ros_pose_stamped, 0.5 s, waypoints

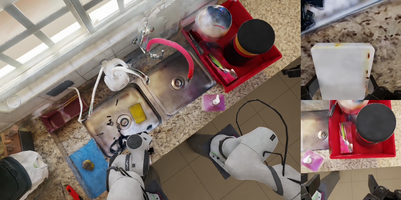R 201 -591 462, 26 -2 -97, -9 -100 0, 88. L 224 135 7, -28 10 -95, -36 -93 0, 88. Camera 318 16 1214, 13 -9 -99, -58 -82 0
right_pose: {position: {x: 0.2015, y: -0.5905, z: 0.4618}, orientation: {x: 0.990, y: -0.043, z: 0.131, w: 0.004}}
right_gripper: {position: 0.0880}
left_pose: {position: {x: 0.2237, y: 0.1351, z: 0.0067}, orientation: {x: -0.972, y: 0.179, z: 0.151, w: 0.025}}
left_gripper: {position: 0.0880}

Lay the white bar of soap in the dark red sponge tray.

right_pose: {position: {x: 0.2014, y: -0.5905, z: 0.4619}, orientation: {x: 0.990, y: -0.043, z: 0.131, w: 0.003}}
right_gripper: {position: 0.0882}
left_pose: {position: {x: 0.2288, y: 0.1330, z: 0.0081}, orientation: {x: -0.972, y: 0.178, z: 0.149, w: 0.030}}
left_gripper: {position: 0.0884}
